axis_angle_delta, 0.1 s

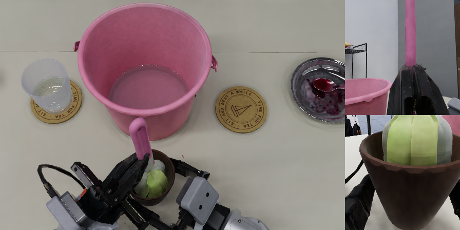R 248 -19 77, 48 87 -9, 88 -48 0, 73. L 243 -13 219, 59 -60 55, -71 -70 -1, 2. Camera 82 -59 693, 42 2 -91, 4 -100 0

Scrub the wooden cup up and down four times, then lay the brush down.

right position: 0.0 -0.1 -0.1; rotation: -0.40 0.86 -0.30 0.1; gripper: 3.2
left position: 0.0 0.0 3.5; rotation: -0.54 0.82 -0.20 1.0; gripper: 0.0
